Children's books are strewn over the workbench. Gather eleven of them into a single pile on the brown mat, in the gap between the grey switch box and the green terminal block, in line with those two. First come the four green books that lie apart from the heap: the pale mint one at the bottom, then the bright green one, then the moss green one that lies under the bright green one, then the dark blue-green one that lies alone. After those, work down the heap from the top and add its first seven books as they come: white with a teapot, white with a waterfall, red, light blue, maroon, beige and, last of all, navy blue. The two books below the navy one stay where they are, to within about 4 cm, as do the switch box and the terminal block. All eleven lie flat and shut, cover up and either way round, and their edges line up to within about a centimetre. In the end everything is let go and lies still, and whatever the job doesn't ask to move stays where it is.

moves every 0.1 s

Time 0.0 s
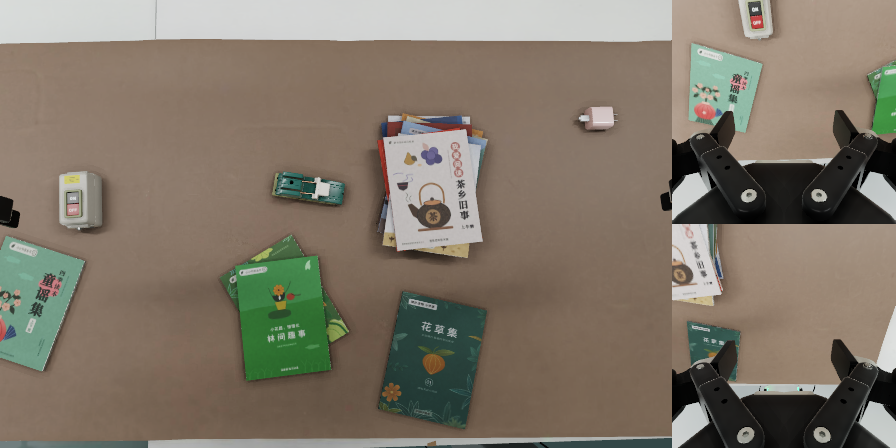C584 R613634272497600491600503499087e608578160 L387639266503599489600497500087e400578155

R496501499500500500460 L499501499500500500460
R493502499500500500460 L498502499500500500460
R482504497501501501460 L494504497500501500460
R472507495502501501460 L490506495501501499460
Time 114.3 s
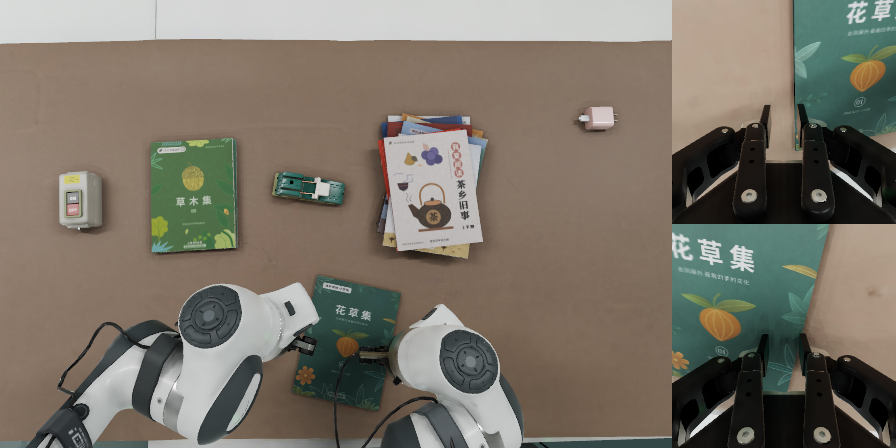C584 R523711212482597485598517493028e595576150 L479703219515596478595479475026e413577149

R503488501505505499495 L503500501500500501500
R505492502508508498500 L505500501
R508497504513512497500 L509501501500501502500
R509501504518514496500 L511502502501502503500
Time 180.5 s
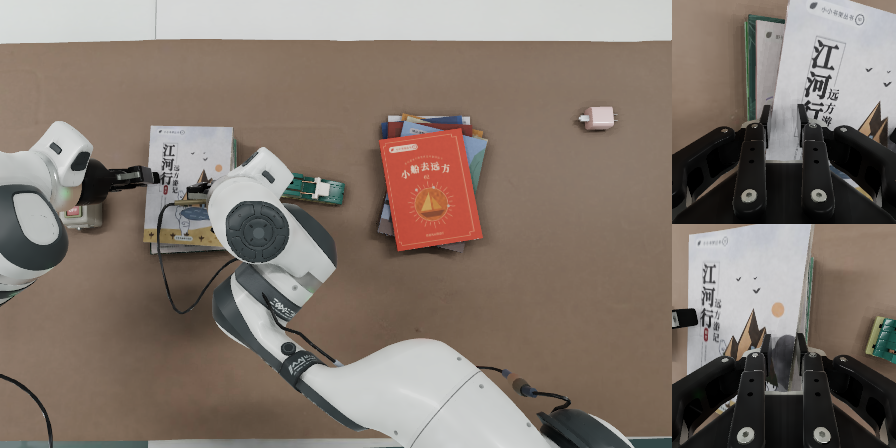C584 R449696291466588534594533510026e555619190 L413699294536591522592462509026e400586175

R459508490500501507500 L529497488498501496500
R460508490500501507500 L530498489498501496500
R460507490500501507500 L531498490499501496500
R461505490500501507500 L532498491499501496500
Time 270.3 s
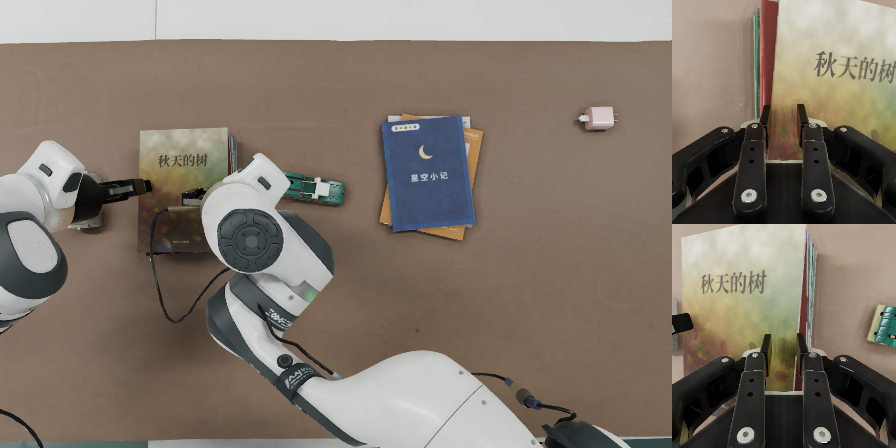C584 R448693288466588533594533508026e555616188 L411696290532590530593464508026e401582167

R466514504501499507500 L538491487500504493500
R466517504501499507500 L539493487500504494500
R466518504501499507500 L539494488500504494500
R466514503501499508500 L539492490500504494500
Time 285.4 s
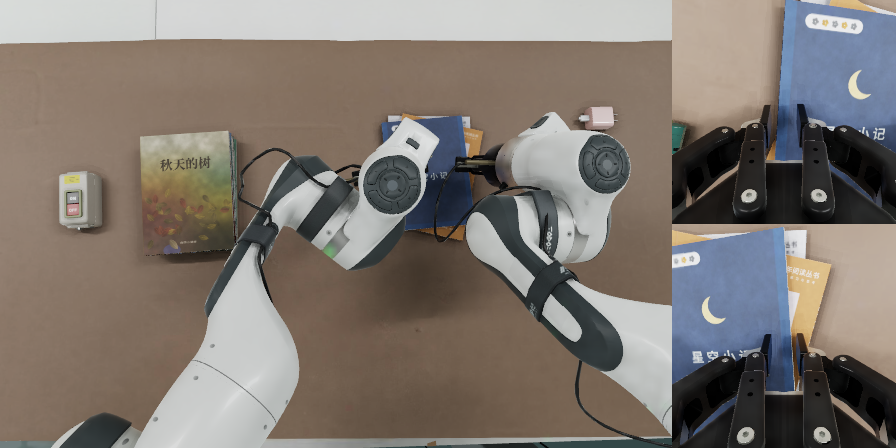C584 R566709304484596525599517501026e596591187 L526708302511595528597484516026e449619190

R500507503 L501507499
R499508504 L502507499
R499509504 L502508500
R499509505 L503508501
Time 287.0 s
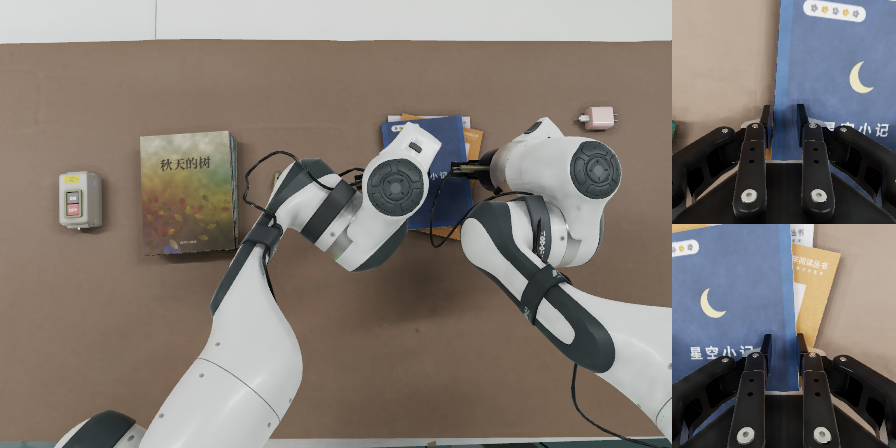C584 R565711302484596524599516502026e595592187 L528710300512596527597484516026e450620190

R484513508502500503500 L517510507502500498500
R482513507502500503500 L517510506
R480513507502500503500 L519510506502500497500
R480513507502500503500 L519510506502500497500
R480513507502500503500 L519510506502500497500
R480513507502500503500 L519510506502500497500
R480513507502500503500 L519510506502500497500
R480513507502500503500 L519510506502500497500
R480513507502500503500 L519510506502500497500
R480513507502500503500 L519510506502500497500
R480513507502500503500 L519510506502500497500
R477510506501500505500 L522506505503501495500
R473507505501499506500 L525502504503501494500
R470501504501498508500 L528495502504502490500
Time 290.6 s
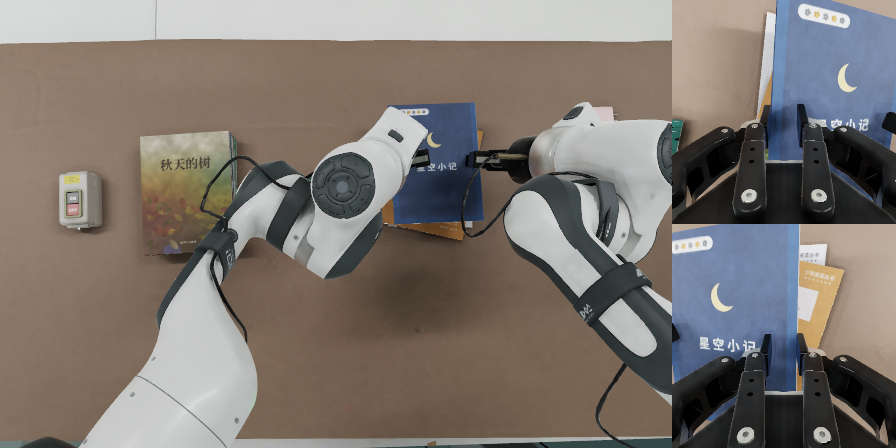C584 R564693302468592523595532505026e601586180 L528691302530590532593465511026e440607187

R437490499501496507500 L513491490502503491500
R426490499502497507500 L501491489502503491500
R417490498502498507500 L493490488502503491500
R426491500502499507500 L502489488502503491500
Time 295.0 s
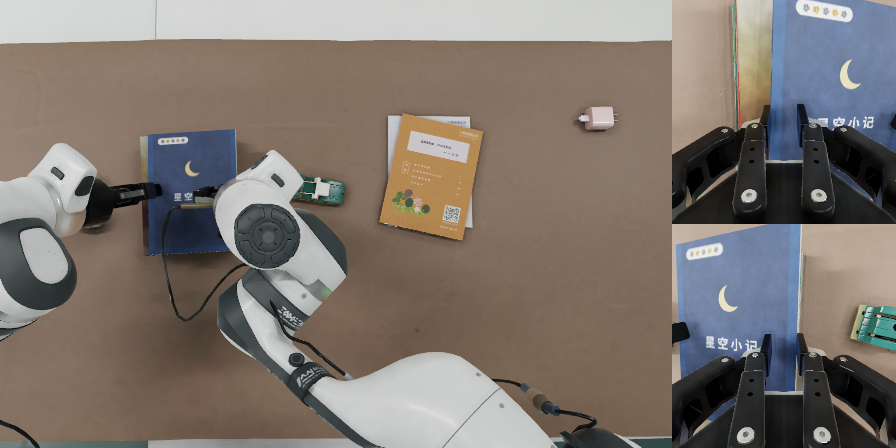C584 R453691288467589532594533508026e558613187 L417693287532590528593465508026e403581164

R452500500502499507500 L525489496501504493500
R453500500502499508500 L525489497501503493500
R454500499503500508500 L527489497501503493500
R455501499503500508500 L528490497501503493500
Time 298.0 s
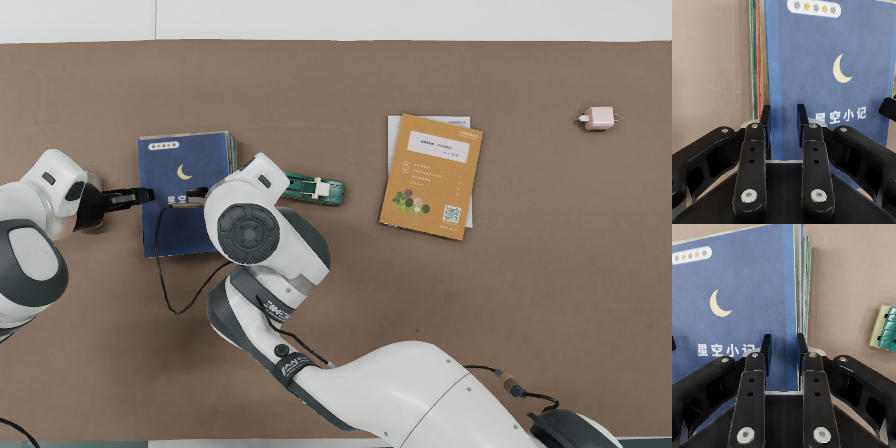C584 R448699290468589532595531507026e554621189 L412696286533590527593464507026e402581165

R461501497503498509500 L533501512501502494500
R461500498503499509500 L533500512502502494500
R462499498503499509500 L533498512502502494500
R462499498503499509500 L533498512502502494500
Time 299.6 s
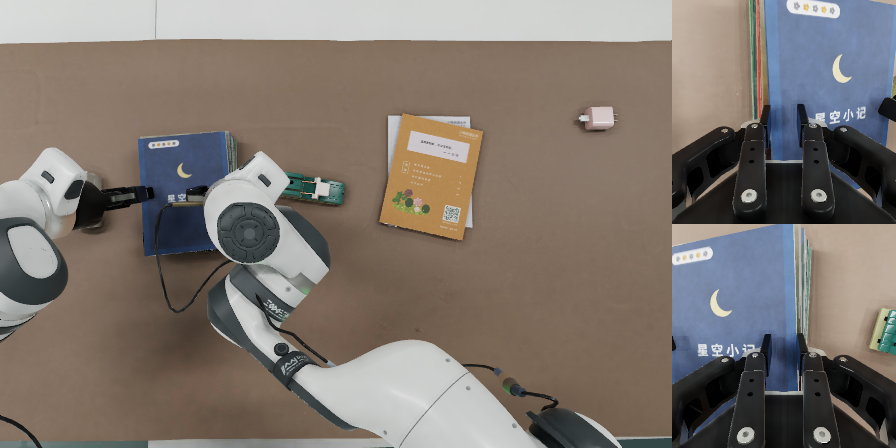C584 R448699290468589532595531507026e553621189 L412696287533590528593463507026e402581166

R461497496502498509500 L533494516501502494500
R461499495502498509500 L533498515501502494500
R461500495502498509500 L533501514500502494500
R461501495502498509500 L533503513500502494500
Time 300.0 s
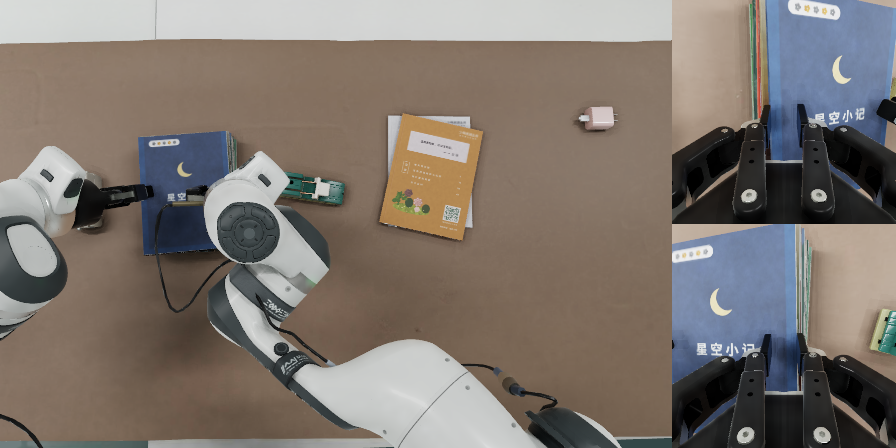C584 R448699290468589532595531507026e553621189 L412696287533590528593463507026e402581166

R461500495502498509500 L533505514501502494500
R461499496502498509500 L533504514501502494500
R461499496503498509500 L533503514501503494500
R461499496503498509500 L533502514501503495500
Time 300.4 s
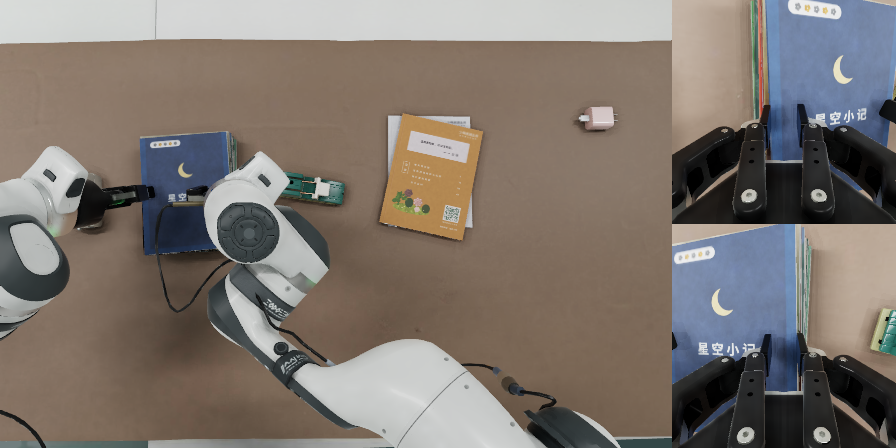C584 R448700290468589532595531507026e553622189 L412697287533590527593463507026e402582167

R462499495503498509500 L533500514502502494500
R462499495502498509500 L533500513502502494500
R462499495502498509500 L533500513502502494500
R462499495502498509500 L533500513502502495500
R462499495502498509500 L533500513501502495500
R462499495502498509500 L533500513501502495500
R462499495502498509500 L533500513501502495500
R472502499502500505500 L521501514501500500500
R483504503502502500500 L508502515501498505500
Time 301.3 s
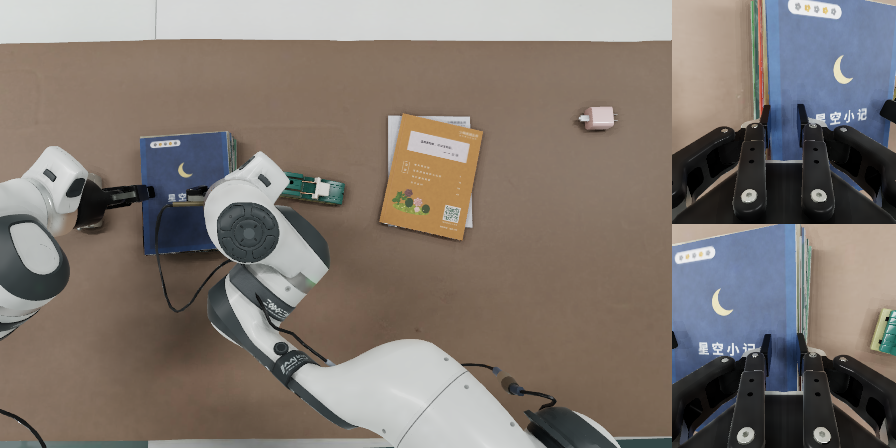C584 R448700290468589532595531507026e553622189 L412698287533590527593464507026e402582167

R494506506501503496500 L496503516501497509500
R505508510501504492500 L485503517501494513500
R505502510501503494500 L485496516502495510500
R503496510501502496500 L487491514503496506500
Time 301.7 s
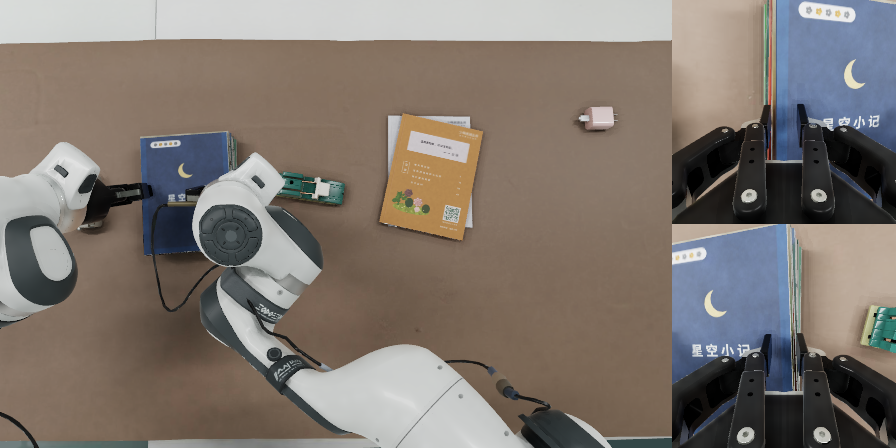C584 R450699290475591533597525504026e552622188 L410698288523594526596474509026e402582167

R503487505 L490481511503497503500
R504479501 L490472509503497501500
R514471492 L488462504503497501500
R524464484 L487456499
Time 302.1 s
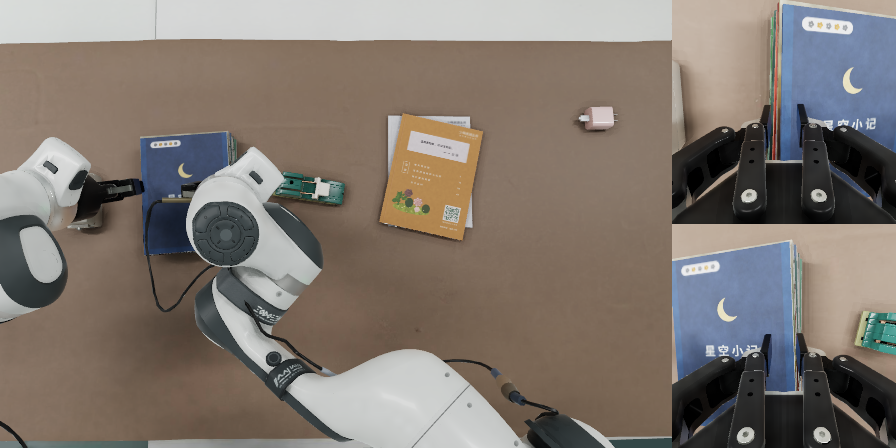C584 R450692291475591534597525504026e553619187 L408692289521594528596475510026e402581164

R537461473 L482453494
R546461466 L479453492
R550468463 L478460491
R549475463 L477467492
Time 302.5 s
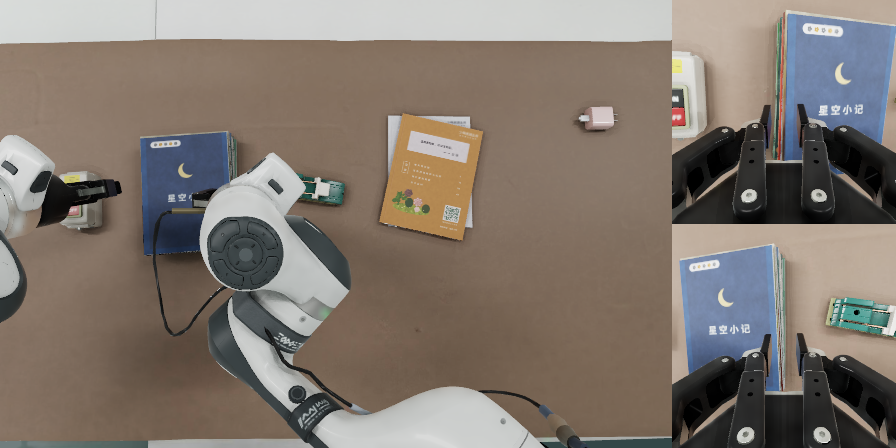C584 R461678284477591534597524503026e561604180 L403680286521594529596475510026e401578157

R543484468 L479475493
R540492471 L480482494
R535497475 L481486495
R530499479 L482489496
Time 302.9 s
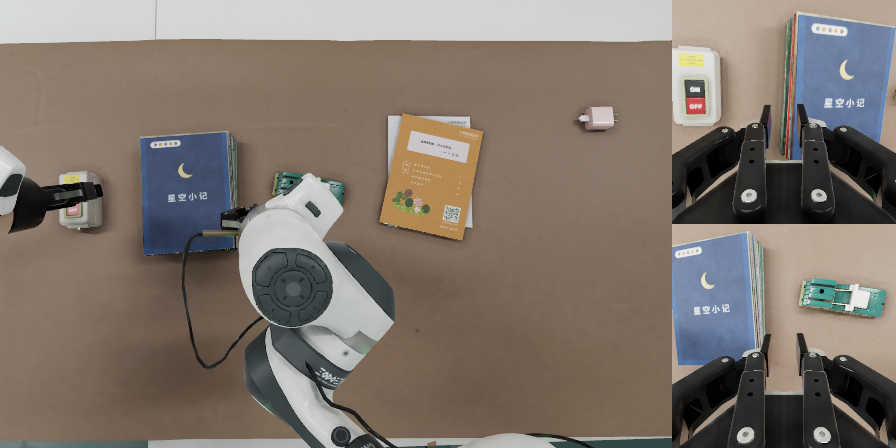C584 R473674276477592533597523502026e570592173 L399676283521594529596475512026e400577153

R521501484 L485491497
R517501487 L487493497
R513501490 L488494497
R512502492 L488495498
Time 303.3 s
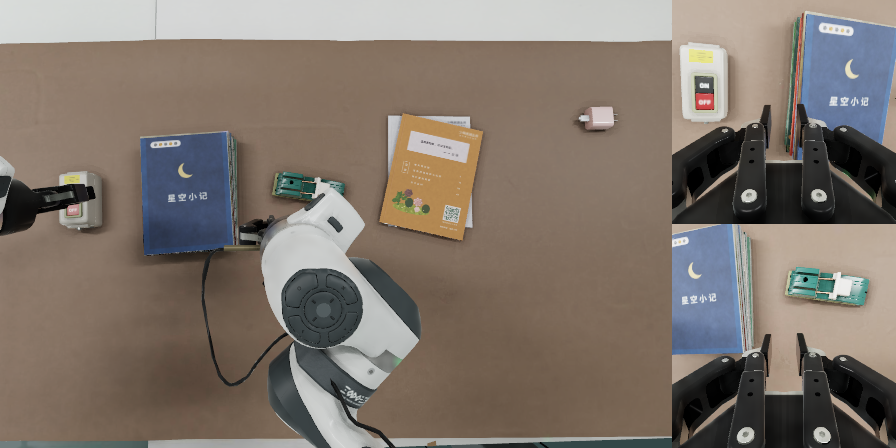C584 R478674272478592533597523502026e575588169 L396675282520594528596475513026e400577152

R510501494502499501500 L488495498
R508501495503499501500 L489494498
R506500497503499501500 L490494499
R505500497502499502500 L491494499
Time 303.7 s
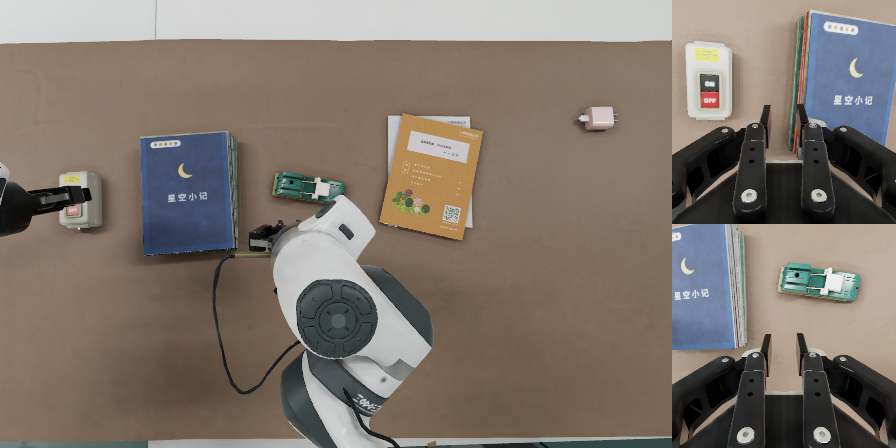C584 R481674270478592533597522502026e577586167 L395675282520594528596475513026e400577151

R505500497 L490494499
R504500497 L490494499
R502500499502499502500 L491494499
R500500500502499502500 L493494500
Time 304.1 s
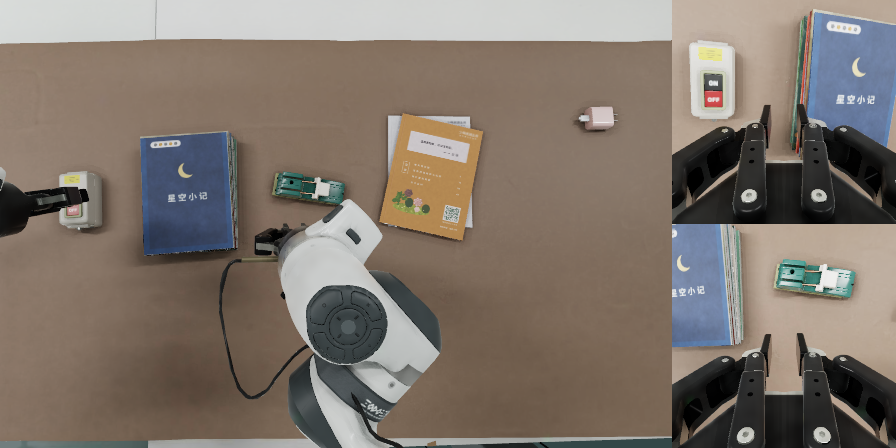C584 R484674268478592533597523502026e578585166 L394675281520594528596475513026e400577151

R498499502502499502500 L494494500
R497499502502499502500 L494494500
R497499503502499502500 L494494500
R497500503502499502500 L495495500
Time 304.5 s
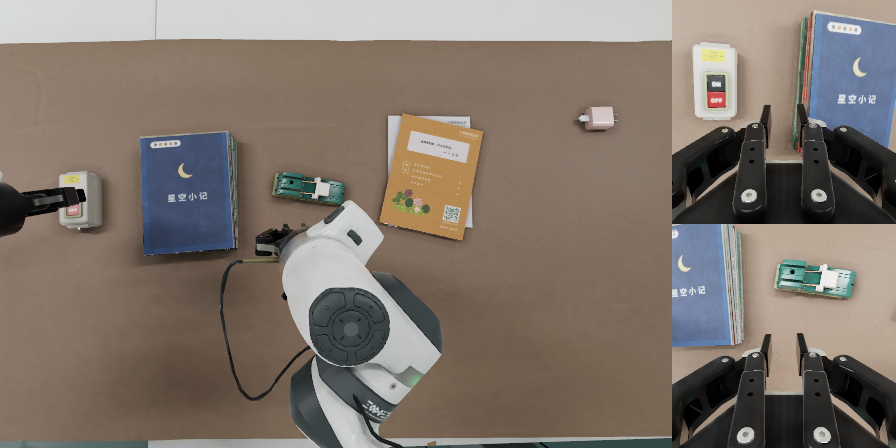C584 R483674269477591533597523502026e579585166 L393674281520594529596476512026e400577151

R498500502 L497496500
hold
hold
L502501501
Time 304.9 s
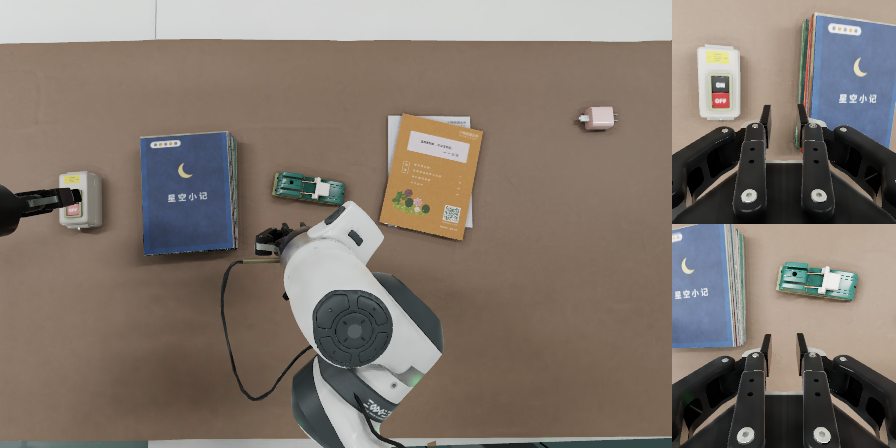C584 R483674269476591534597524503026e579585166 L392673281520593530596476511026e400577150

L502501501
L502501501
L502500502
L502500502
L502500502
L502500502
L502500502
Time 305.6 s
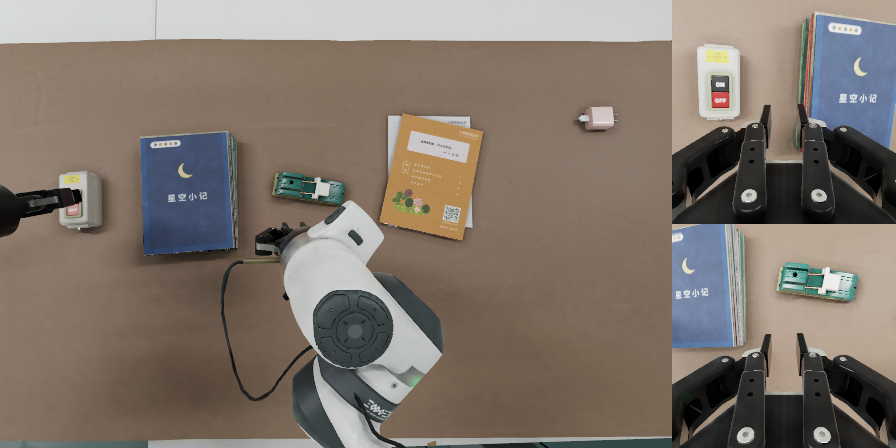C584 R483674269476591534597524503026e579585166 L392674281520593530596476511026e400577150

L502500502
L501500502
hold
hold
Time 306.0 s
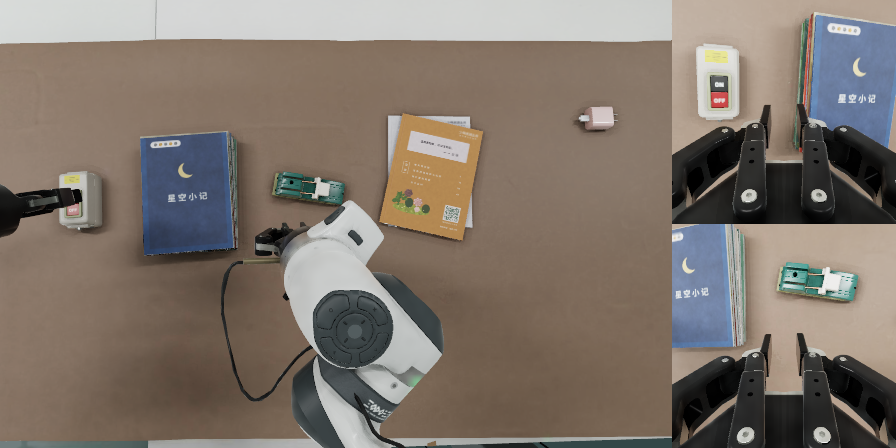C584 R483674269476591534597524503026e579585166 L392674281520593530596475512026e400577150

hold
hold
hold
hold
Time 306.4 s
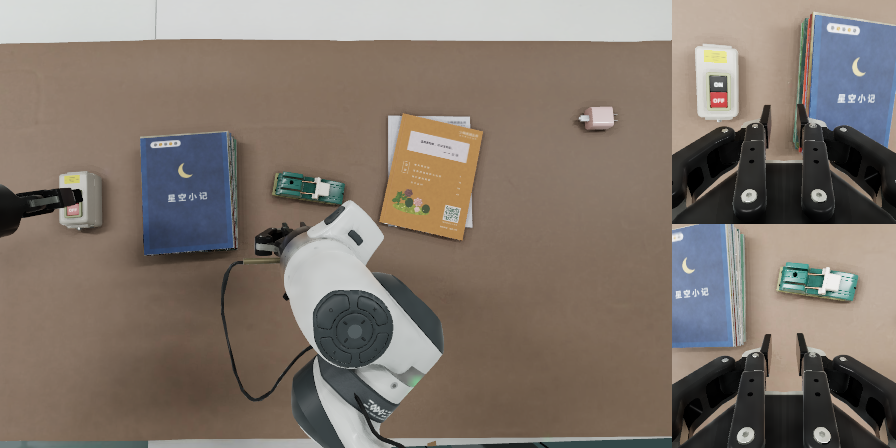C584 R483674269476591534597524503026e579585166 L392674281520593530596475512026e400577150

hold
hold
hold
hold
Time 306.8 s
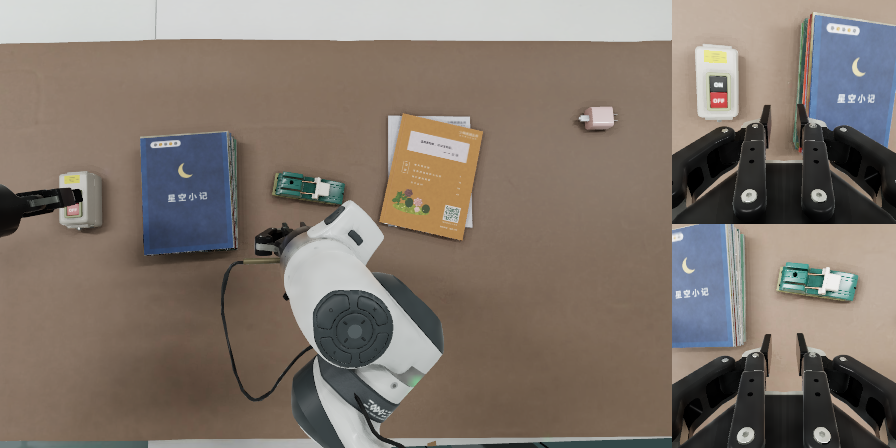C584 R483674269476591534597524503026e579585166 L392673281520593530596475511026e400577150

hold
hold
hold
hold
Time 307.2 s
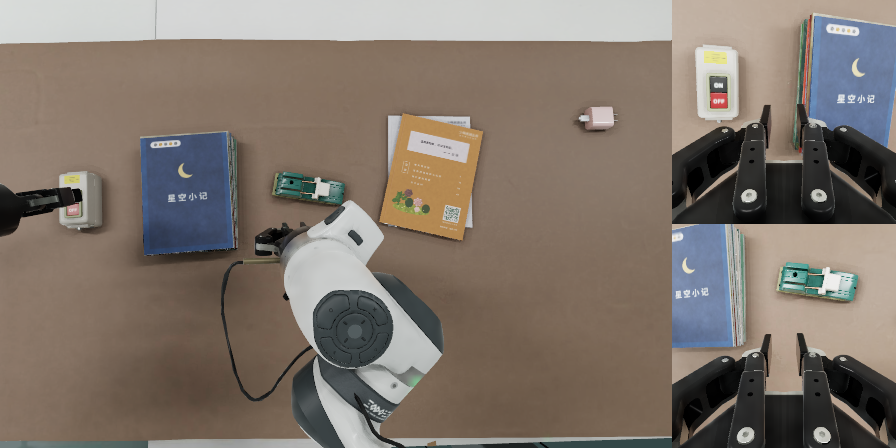C584 R483674269476591534597524503026e579585166 L392673281520593530596475511026e400577150

done
